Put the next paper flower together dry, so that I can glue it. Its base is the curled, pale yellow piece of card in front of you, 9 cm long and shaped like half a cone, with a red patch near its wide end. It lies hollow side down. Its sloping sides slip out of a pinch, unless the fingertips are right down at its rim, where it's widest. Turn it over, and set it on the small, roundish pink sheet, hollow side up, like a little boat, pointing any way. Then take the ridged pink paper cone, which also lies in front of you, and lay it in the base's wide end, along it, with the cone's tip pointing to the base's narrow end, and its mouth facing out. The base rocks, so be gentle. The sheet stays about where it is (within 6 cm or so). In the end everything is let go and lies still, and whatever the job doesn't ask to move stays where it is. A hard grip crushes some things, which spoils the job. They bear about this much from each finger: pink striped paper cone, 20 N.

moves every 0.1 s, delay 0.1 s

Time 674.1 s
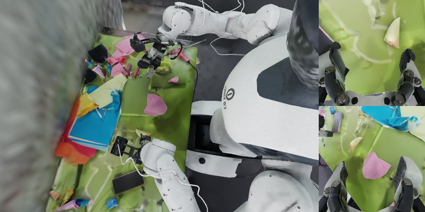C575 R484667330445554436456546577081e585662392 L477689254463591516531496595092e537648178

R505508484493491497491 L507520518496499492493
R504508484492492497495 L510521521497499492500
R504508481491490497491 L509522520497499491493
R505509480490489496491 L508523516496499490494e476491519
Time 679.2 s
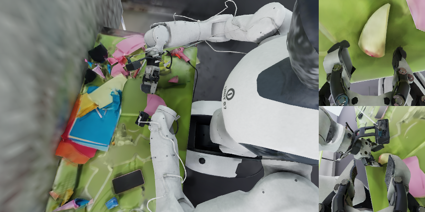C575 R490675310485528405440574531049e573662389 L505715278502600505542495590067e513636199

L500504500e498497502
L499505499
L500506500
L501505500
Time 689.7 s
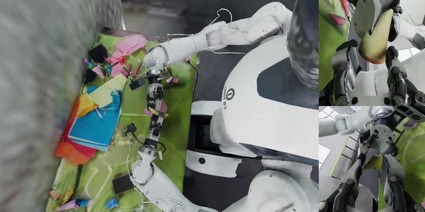C575 R497674289499502400436577502032e568666381 L502679290531495595520403488044e541656185

hold
hold
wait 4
L501499501500501500519
L501499501500501500519
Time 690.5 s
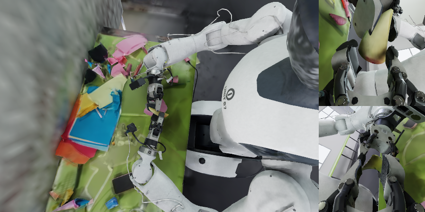C575 R497674289498502400436577502032e568666381 L502679290532495595521403488047e541656185

L500500500500500500513
L500502499
hold
hold
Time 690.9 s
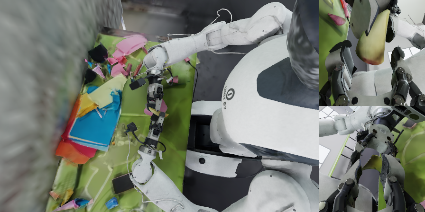C575 R497674289498502400436577503032e568666381 L502679290532495595521403488062e541656185

hold
R500500504 L495502485
R500500508 L490502471
R499503513508498500490 L488501470498498505507
R498506515516497499490 L491499477496497511507
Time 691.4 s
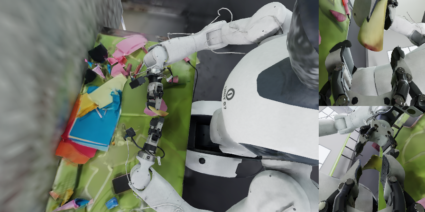C575 R497675291499504400437577504032e568665382 L501679283532496595521403489063e542654182

R497504515519496500490 L495497482494496515510
R498504514519495500490 L497496485493496517507
R498506513520496500490 L498495486494496518510
R498508513520496500490 L498495486494496518507
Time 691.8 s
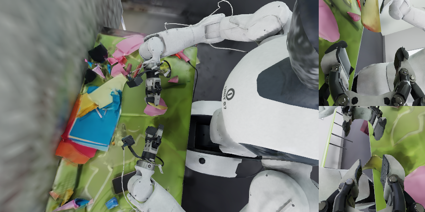C575 R496678298504530405438575522032e563659387 L498680276526512596543410500075e545648174

R498510510519496500490e481478510 L499496486493497518509
R497512508519496500490e479476508 L499495486493497518506
R498514507520495500490 L498494487494496518509
R499514505520496499490 L499495486494496518507
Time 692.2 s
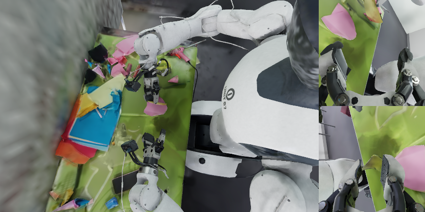C575 R495684303509556418438568539032e556652389 L497679270515528595565425512086e550641166

R499514501519496499490 L500495486493497517510
R499514500519495499490e475478496 L499496486493497517507
R499514500519495499490e473475495 L499495487494496518509
R498515502520495500490 L500496487493496517506
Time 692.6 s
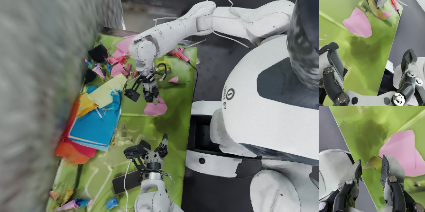C575 R495690304514577437437556554032e547646387 L495678264500540592581446523098e556632159

R498515500519495500490 L501496487493497517509
R499514499519495499490 L500496488493497517507
R499514499519496499490e473477481 L501498489493496517510
R498515499519496499490e473473479 L501498490493496517506
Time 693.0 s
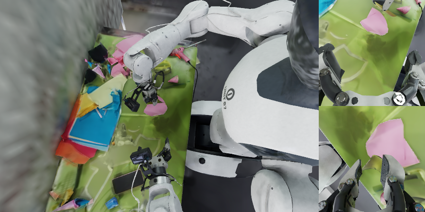C575 R495697306518591462434540564032e538640380 L494676258483547587590472533109e560619154

R497515503520495499490 L503499492492497516509
R498515502520495499490 L503499493492497517506
R498515501520495499490 L504499497496499509500
R498514502520495499490 L506502500
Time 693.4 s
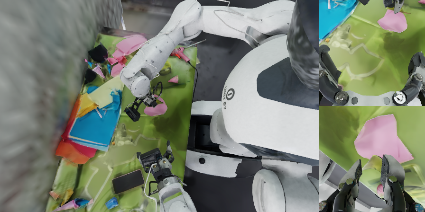C575 R494704306522597489432523569032e528631369 L493675255466549580592499540119e560604152

R497514503521496500490
R497514503521496500490
R498508502513497500490
R497506502507498500490
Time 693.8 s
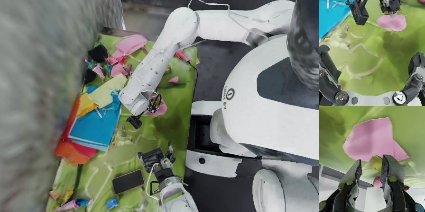C575 R494709307523596516428506569032e521622353 L494675255466550580592499539119e559603152

R498508502506499500490e497491480
R500507500505498500490e497489481
R498505502503498501490
R498505502
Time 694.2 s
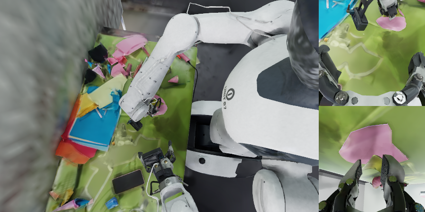C575 R493712307523595523428501569032e520619346 L494675255467550580592499539119e559603152

R500505500
R501504499e499490490
R500505499e498488488
R497504503
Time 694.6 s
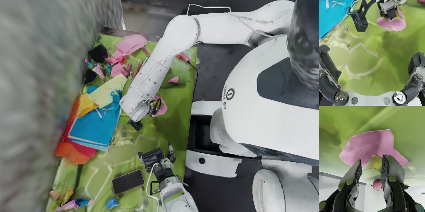C575 R494715307524595522428502569032e519618344 L494675255467550580592499539119e559603152

R498504502
R500502499
Re500496495
Re500496496
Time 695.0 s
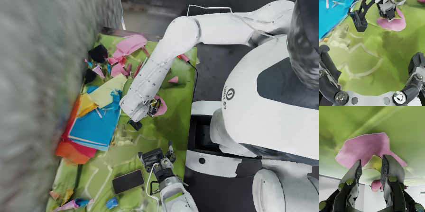C575 R493716308523595523428501569032e519617343 L494675255467550580592499539119e559603152

hold
hold
hold
hold
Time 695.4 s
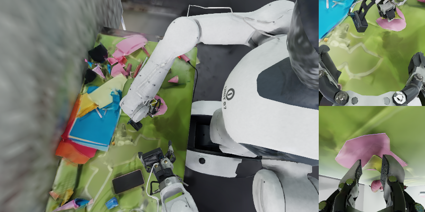C575 R493716308523595523427500569032e519617342 L494675255467550580592499539119e559603152

hold
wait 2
R500502500
R500505500
R500504500500500500517
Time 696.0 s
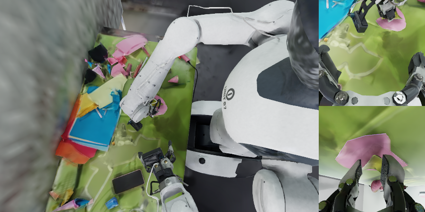C575 R493716307523595523427501568032e519617342 L494675255467550580592499539119e559603152

R501502500500500500517e500498497
R500501500500500500512
hold
hold
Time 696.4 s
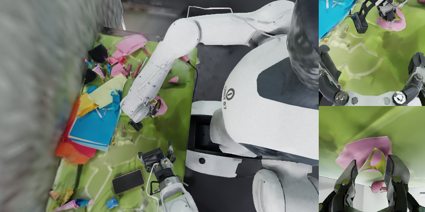C575 R493717307523595523427501568047e519616341 L494675255467550580592499539119e559603152

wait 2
R500486500499503502500
R500473500498506504500
R501466505497507505500
R506467510497507505500
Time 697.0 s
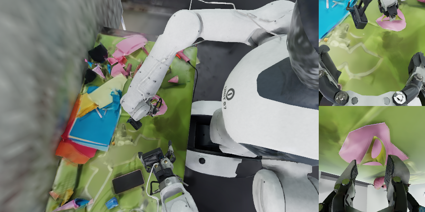C575 R494711307521596521431499572047e519611346 L494675255467550580592499539119e559603152

R514480519497507506500e506467534
R520492525497508506500e509473538
R523497532498508505500
R516498521498505503500
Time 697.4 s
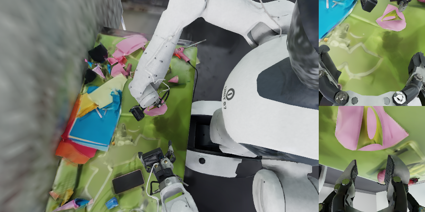C575 R500704315514598514440497580047e522600360 L494675255467550580592499539119e559603152

R517499520498505503500
R521499524498507505500
R525500530498508505500
R517500520498505503500
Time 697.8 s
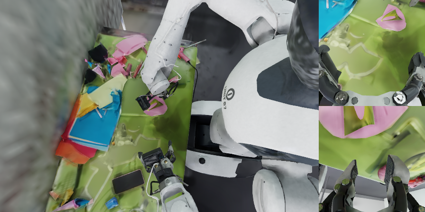C575 R507704324509599510447496585047e527597374 L494675255467550580592499539119e559603152

R517500521498506503505
R519499525497509506505
R522500526497509505500e529505539
R522501524497509505500e533508538
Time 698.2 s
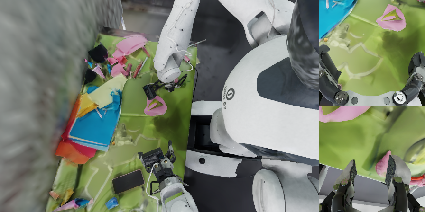C575 R514704333503600506456496590051e536596387 L494675255467550580592499539119e559603152

R521502522496510506500
R517502517497508504500
R513502514497507504500
R510502512497507505500
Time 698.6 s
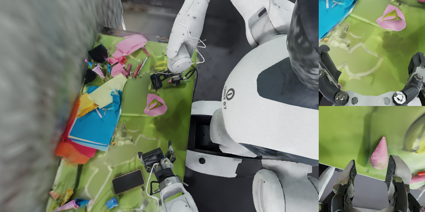C575 R521705340496600502467497595051e548599400 L494675255467550580592499539119e559603152

R511503512498508504500
R508502509498506503500
R507502507498505503505
R505502506499505503505
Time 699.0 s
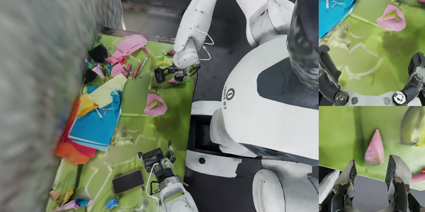C575 R524706344490599499476498597052e556601406 L494675255467550580592499539119e559603152

R506502505499504503500e512500506
R506502505498504503500
R506501506498505502500
R504501506499505502500
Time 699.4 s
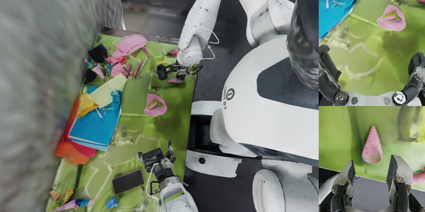C575 R526707346485599498482500598056e561602408 L494675255467550580592499539119e559603152

R503501504500503502500
R502501502
hold
hold
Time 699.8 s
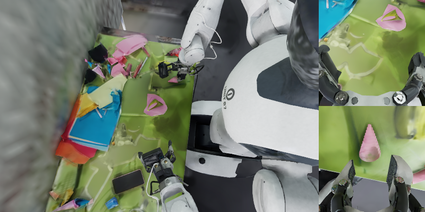C575 R527707347483598498485500599056e564604410 L494675255467550580592499539119e559603152

hold
R500507498
R500513497500501500500
R500510497
R500508498
R499508499
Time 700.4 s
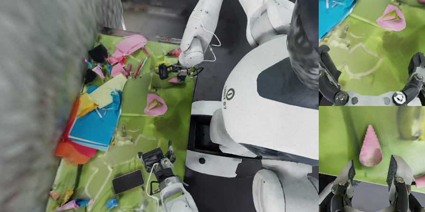C575 R527711346483598498486500599056e563606409 L494675255467550580592499539119e559603152

R500508500
R500505499
R499504498499500500495
R499505499499500500495e493497497
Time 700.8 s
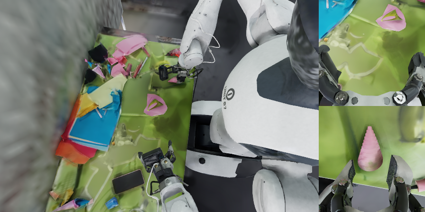C575 R527714347483599498487500599055e561607409 L494675255467550580592499539119e559603152

R499506499e491496496
R499506500
R499503500500500500495
R501502499500500499495
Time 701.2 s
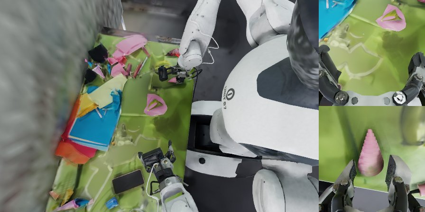C575 R527716346483598498487500599051e559606408 L494675255467550580592499539119e559603152

R500501499500500500493
R499500499500500500493
R499499499500500500493
R499499500500499500493
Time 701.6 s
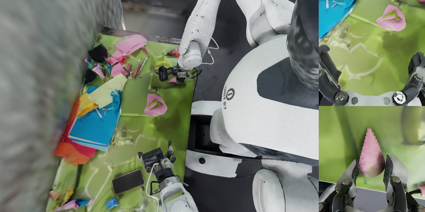C575 R527716346483599498487500599042e559606407 L494675255467550580592499539119e559603152

R500500500500499500493
R500500500500500500493
R500500500500500500493
R500500500500500500495
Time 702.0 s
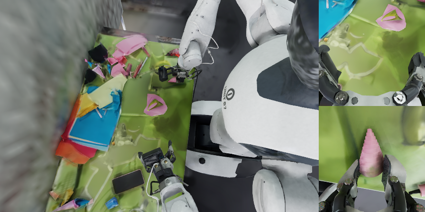C575 R527716346483599498487500599037e559606407 L494675255467550580592499539119e559603152

R500500500500500500495
R500500500500500500506
hold
hold
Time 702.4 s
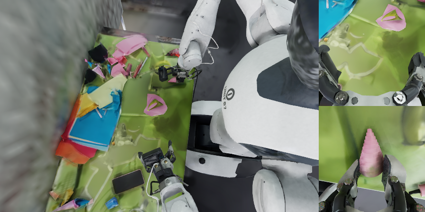C575 R527716346483599498487500599037e559606408 L494675255467550580592499539119e559603152

hold
R500485500499496500500
R500471499498492499500
R488469489498491500500
R479474478498491500500
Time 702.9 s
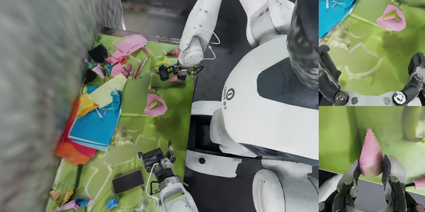C575 R527709345485599495479502598037e560602407 L494675255467550580592499539119e559603152

R476485472498491500500
R475494471498492500500
R481500475498493500500
R481500475498493500500
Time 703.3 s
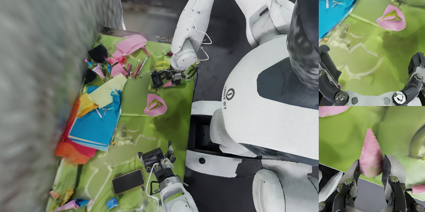C575 R518704335487599490468505595037e551598401 L494675255467550580592499539119e559603152

R480500473498492499500
R486500482499494499500
R488500484499494499500
R485501479498492499500
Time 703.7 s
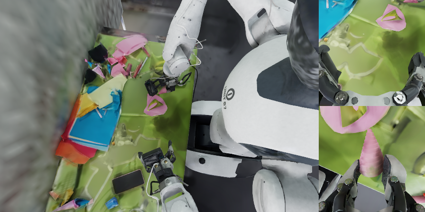C575 R512704326489598487459507591037e542598395 L494675255467550580592499539119e559603152

R482500477498490499500
R485500480498490499500
R486501482498491499500e489508489
R488502484498491499500e490509490
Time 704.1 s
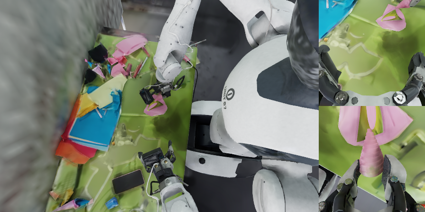C575 R505704318492598483447511584037e536598388 L494675255467550580592499539119e559603152

R491506487498494499500
R492509490499496500500
R496512494
R499511497
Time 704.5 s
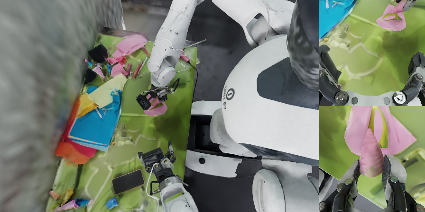C575 R502707314494598480440513579037e532601384 L494675255467550580592499539119e559603152

R500508499
R501507500
R500507500
R501507501
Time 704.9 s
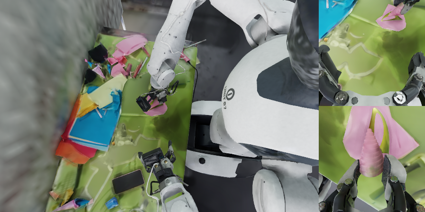C575 R501710313494598480440513579037e531603383 L494675255467550580592499539119e559603152

R501507501
R501508500
R501506500
R501503500
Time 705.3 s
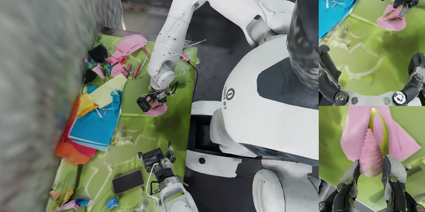C575 R501712313494598480440513579037e531605383 L494675255467550580592499539119e559603152

hold
hold
hold
R500500501500500500518
R500500500500500500518
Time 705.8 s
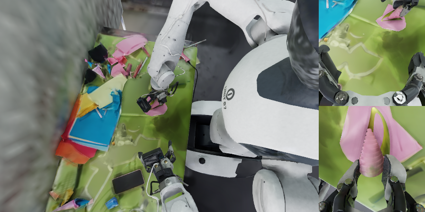C575 R501713313495598480440513579040e531605382 L494675255467550580592499539119e559603152

R500500500500500500512
hold
hold
hold
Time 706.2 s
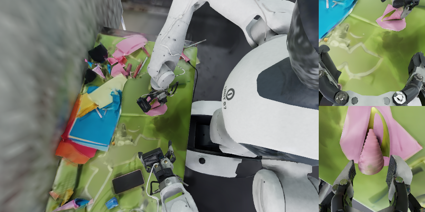C575 R502713313495598480440513579054e531605383 L494675255467550580592499539119e559603152

hold
R500488500
R500477500
R498469503
R498468506499501501500
R501462517494502508523
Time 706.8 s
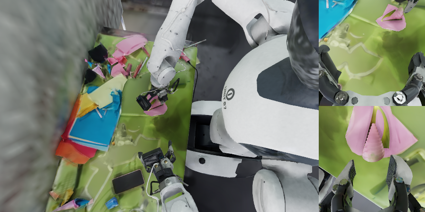C575 R502704314495598480440513579054e535601386 L494675255467550580592499539119e559603152

R503455526490503514523e555492554
R505454533488503515533e570500558
R506454532487503515522
R503473520493503509512
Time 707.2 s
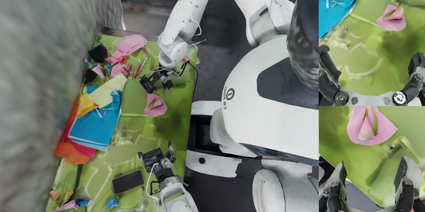C575 R503688324477592467439513578089e553598403 L494675255467550580592499539119e559603152

R501491506498502503500
hold
hold
hold
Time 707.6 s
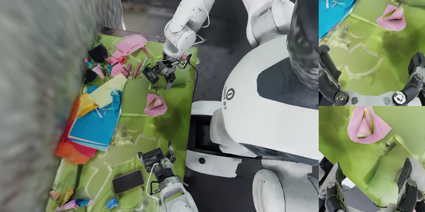C575 R504683327472589464440513579095e563598408 L494675255467550580592499539119e559603152

hold
hold
hold
hold
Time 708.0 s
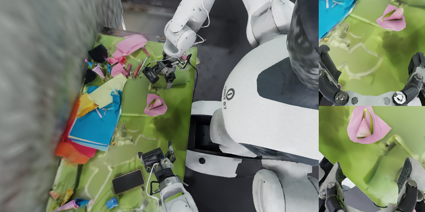C575 R504683327471589464440513579095e563598409 L494675255467550580592499539119e559603152

hold
hold
hold
hold
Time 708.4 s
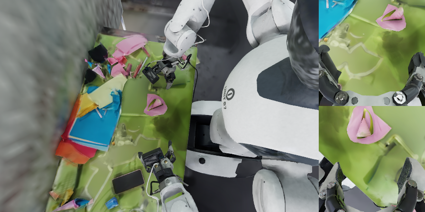C575 R503683327471589464440513579095e563598409 L494676255467550580592499539119e559603152

hold
hold
hold
hold
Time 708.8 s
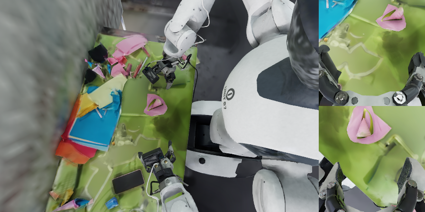C575 R503683327471589464440513579095e563598409 L494676255467550580592499539119e559603152

done
